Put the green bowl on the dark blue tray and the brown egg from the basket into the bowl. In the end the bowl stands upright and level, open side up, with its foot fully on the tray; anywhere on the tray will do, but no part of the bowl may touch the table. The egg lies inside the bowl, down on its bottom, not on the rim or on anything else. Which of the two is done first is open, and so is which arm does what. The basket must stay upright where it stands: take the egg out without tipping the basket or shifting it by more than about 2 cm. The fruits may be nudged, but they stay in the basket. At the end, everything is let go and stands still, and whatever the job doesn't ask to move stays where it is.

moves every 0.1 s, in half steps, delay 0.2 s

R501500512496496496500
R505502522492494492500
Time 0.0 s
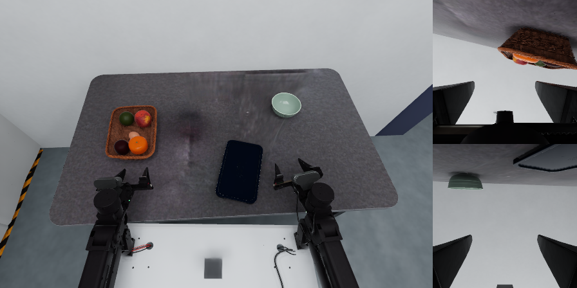C559 R568684342474520595404503473088 L432690336510530595403525502088

R508494544491486482494
R509488561489480475494
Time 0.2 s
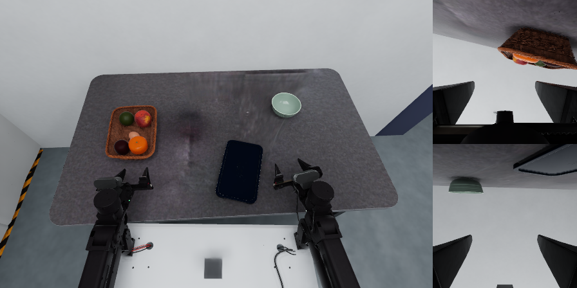C559 R569686343474524593404503472088 L432690336510530595403525502088

R512486587486472465489
R515490603480466457492
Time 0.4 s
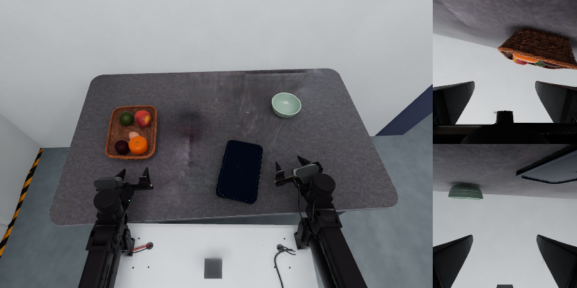C559 R571688348471534589406507467083 L432690336510530595403525502088

R518496611474462453488
R521506609468462450491
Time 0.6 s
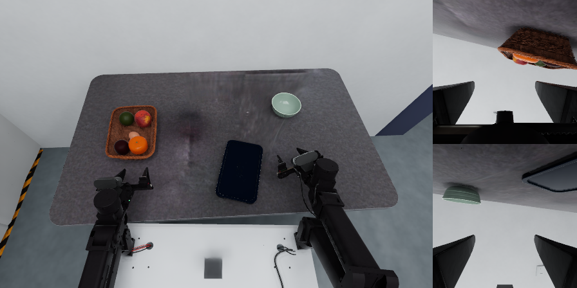C559 R572687355469542585409513460078 L432690336510530595403525502088

R521514603464462450488
R523520599463462448492
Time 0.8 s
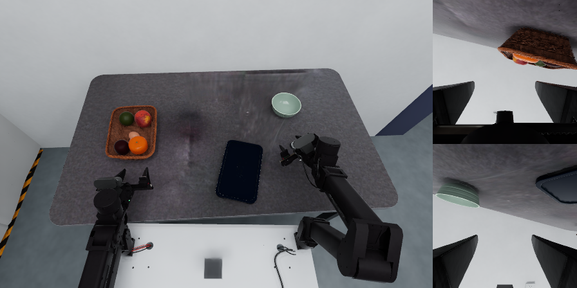C559 R574686370466557575419524446068 L432690336510530595403525502088

R525522597461462448488
R525524595458464450491
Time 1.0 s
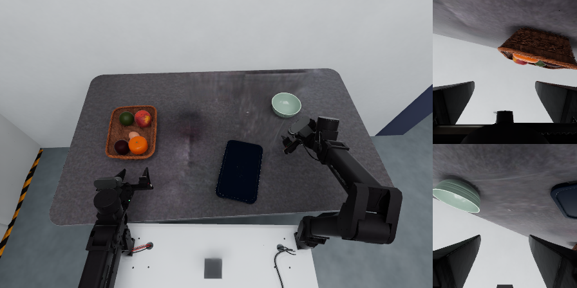C559 R577687381469569565430530435061 L432690336510530595403525502088

R524526587460466454489
R522530579460468456493
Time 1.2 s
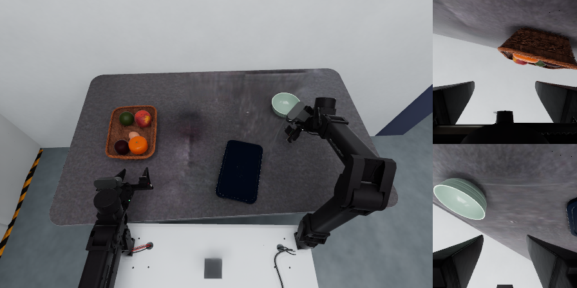C559 R579687389473578556440532427055 L432690336510530595403525502088

R519534563464472462492
R516540549468476466495
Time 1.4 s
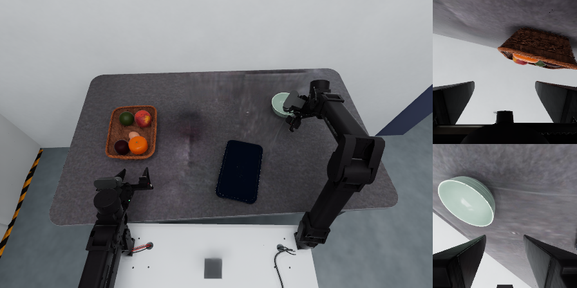C559 R582689402482589543455531416047 L432690336510530595403525502088

R509546526473482477500
R505550510479488485500
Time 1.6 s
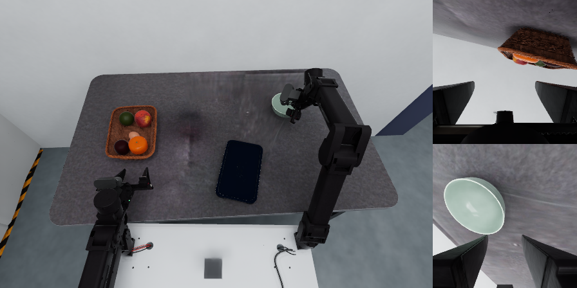C559 R584691407487592536463529412044 L432690336510530595403525502088

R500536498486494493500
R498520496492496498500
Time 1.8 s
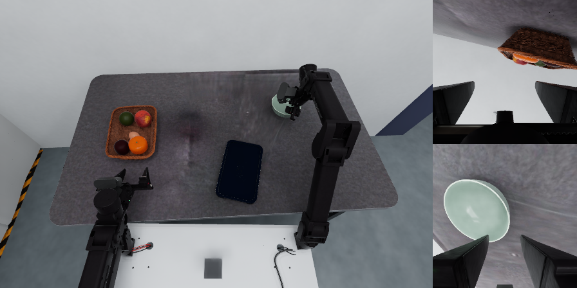C559 R584694410492595529470526408043 L432690336510530595403525502088

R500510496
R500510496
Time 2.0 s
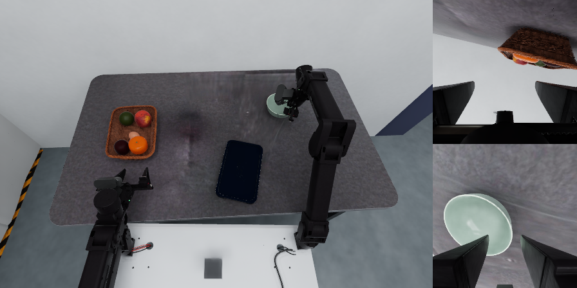C559 R584696410494596526473524407043 L432690336510530595403525502088

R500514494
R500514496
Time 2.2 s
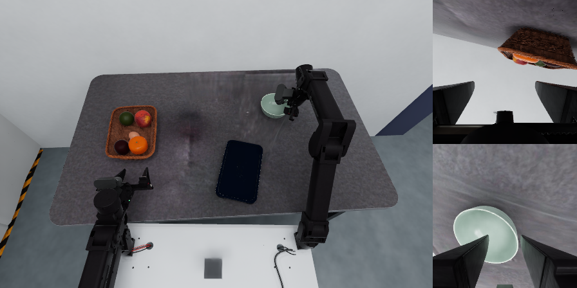C559 R584696410494596527473524407043 L432690336510530595403525502088

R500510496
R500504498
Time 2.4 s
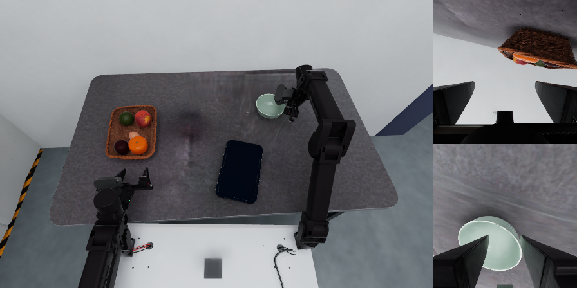C559 R584697410494596526473523406043 L432690336510530595403525502088

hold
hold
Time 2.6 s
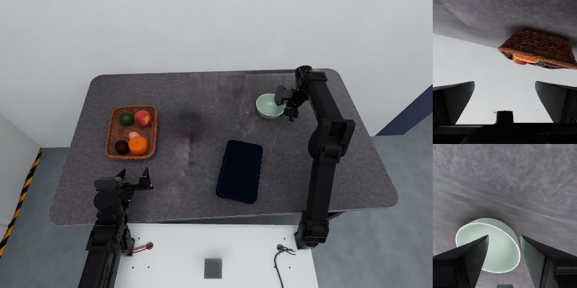C559 R584697409494597525473522406043 L432690336510530595403525502088

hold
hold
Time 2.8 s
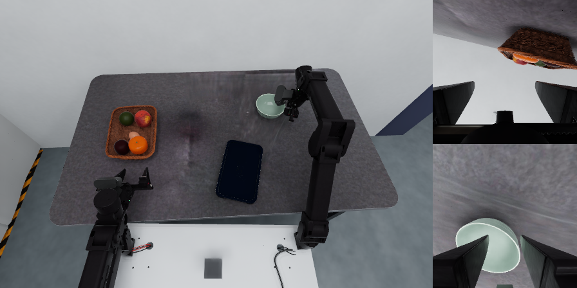C559 R584697409494597524473522406043 L432690336510530595403525502088

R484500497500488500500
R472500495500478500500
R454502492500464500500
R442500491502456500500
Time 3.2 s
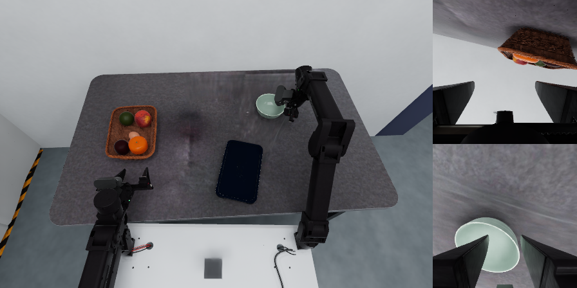C559 R583698409493597524476522405043 L432690336510530595403525502088

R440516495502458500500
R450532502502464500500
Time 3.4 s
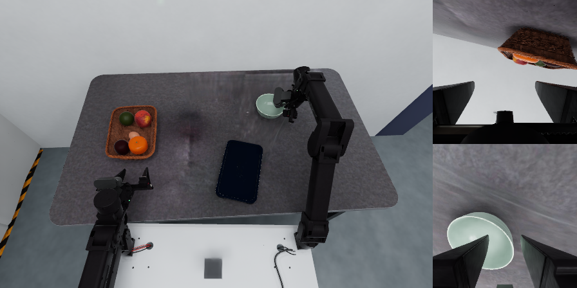C559 R578699408489597522490521403043 L432690336510530595403525502088

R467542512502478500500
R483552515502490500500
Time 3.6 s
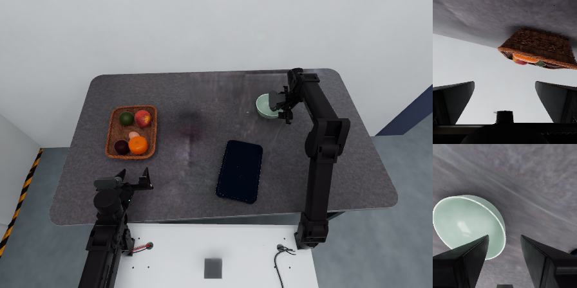C559 R574700408487597521500521402043 L432690336510530595403525502088

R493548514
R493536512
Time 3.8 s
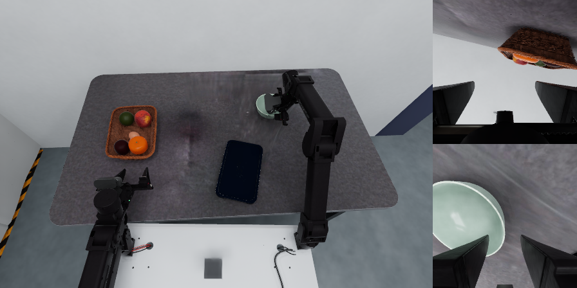C559 R571705408485597520506521403043 L432690336510530595403525502088

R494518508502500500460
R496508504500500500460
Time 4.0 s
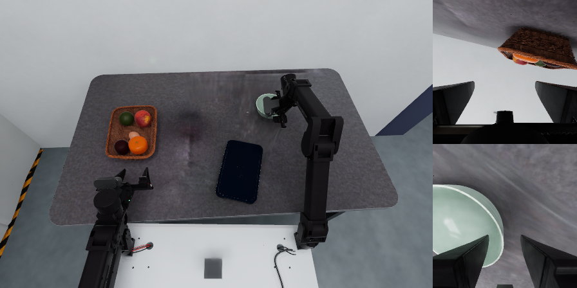C559 R570710410485597521507522403043 L432690336510530595403525502088

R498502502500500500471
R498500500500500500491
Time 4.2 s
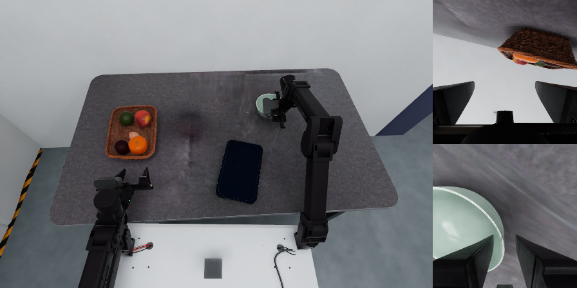C559 R570711410485597521507522403009 L432690336510530595403525502088

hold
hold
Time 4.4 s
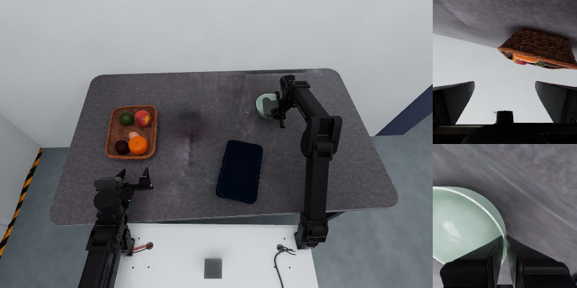C559 R570711410485597521507522403004 L432690336510530595403525502088

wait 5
R498474492
R495448486500498500497
R479440447500492500497
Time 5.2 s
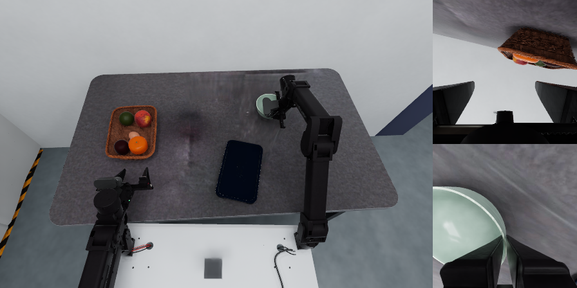C559 R570711410485597521506522403004 L432690336510530595403525502088

R464438420504486500497
R449458395506482500497
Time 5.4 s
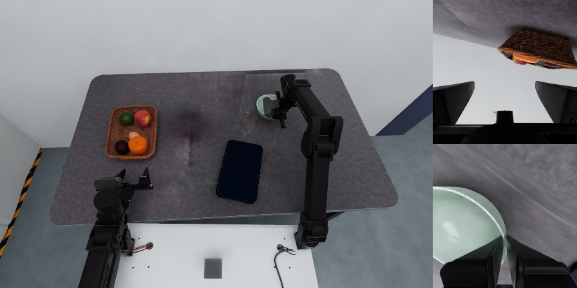C559 R570707407485597518507520402004 L432690336510530595403525502088

R447476391508482502497
R448484387506482502497
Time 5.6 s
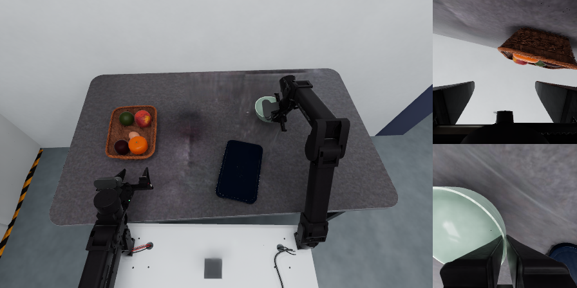C559 R565702394484597517512519403004 L432690336510530595403525502088

R445484391508482502497
R445484389508484502497
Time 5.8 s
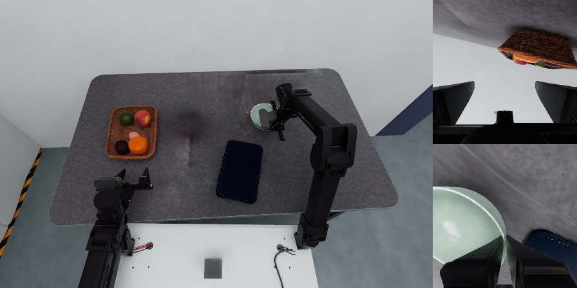C559 R561702385483597516516519403004 L432690336510530595403525502088

R445484389508484500497
R448484387506486500497
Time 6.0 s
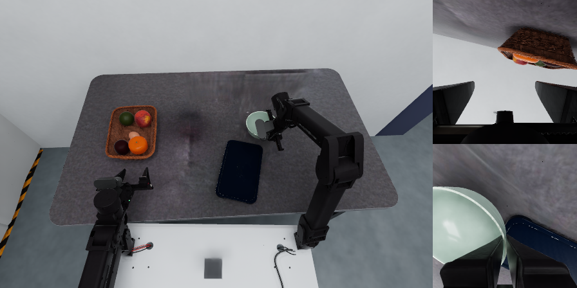C559 R555701370481597515524520405004 L432690336510530595403525502088

R450486387506486500497
R450486387506486500497
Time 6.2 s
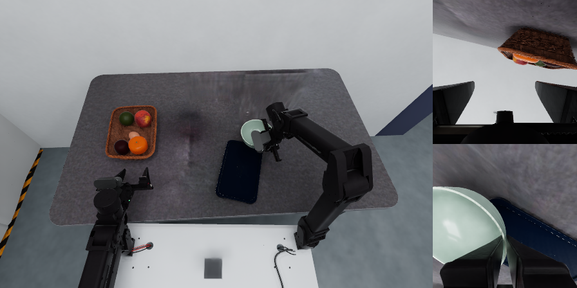C559 R551700361481597515528520406004 L432690336510530595403525502088

R452488387506486502497
R457492400506488502497
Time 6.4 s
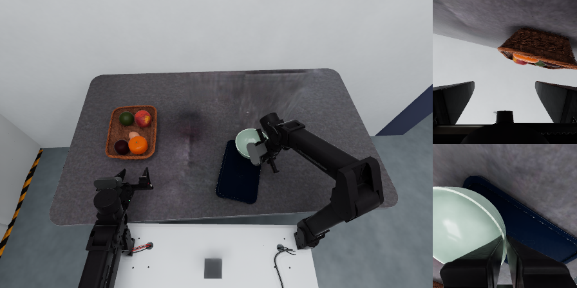C559 R545700346480597514535520409004 L432690336510530595403525502088

R461496408504490502497
R473504441504494500497
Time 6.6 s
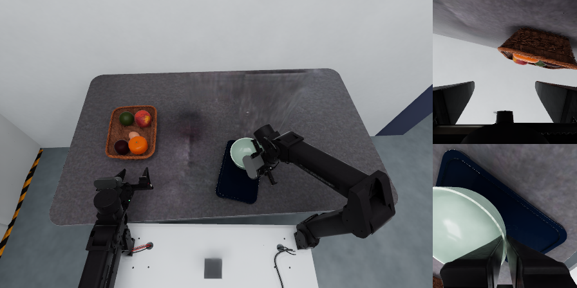C559 R540699335479597513541521411004 L432690336510530595403525502088

R484512469504498500497
R492506496506500502497
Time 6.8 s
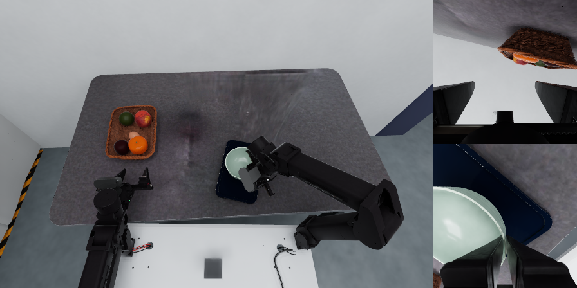C559 R538700328479597512544520412004 L432690336510530595403525502088

R494496506506500504497
R494488510506500504497
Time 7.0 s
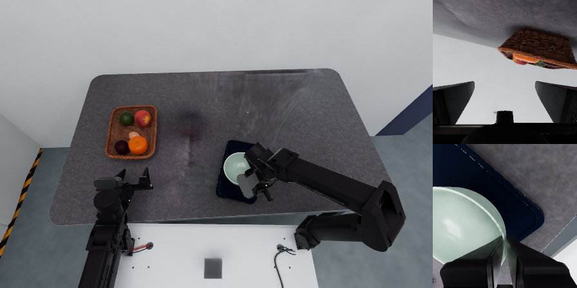C559 R537703325480597511545519413004 L432690336510530595403525502088

R496490510506500502497
R496490508506500502497
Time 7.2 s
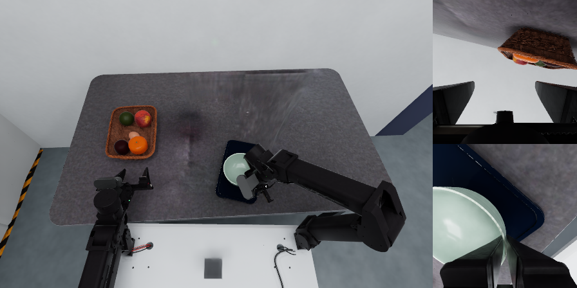C559 R537702325479597512545520413004 L432690336510530595403525502088

R496490508506500502497
R498492508
R498494506
